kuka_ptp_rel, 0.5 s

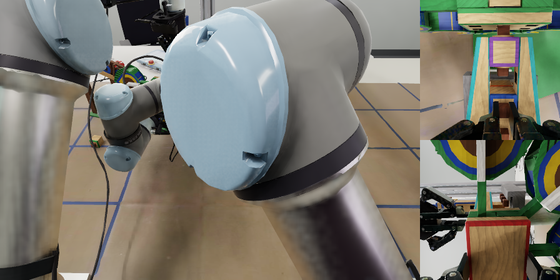R joints 136 -46 76 -30 -216 -89, 612 137 186, 99 -15 -2, -2 1 -100, 63. L joints -102 -132 -49 -88 91 185, 744 96 232, 2 0 -100, 29 96 1, 13. Camera -67 -31 587, 74 2 -67, 2 -100 -1

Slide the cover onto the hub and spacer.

R: PTP_REL {A1 -0.19, A2 0.08, A3 -0.17, A4 0.08, A5 -0.19, A6 0.01}
R: GRIP(23.7)
L: GRIP(0.2)
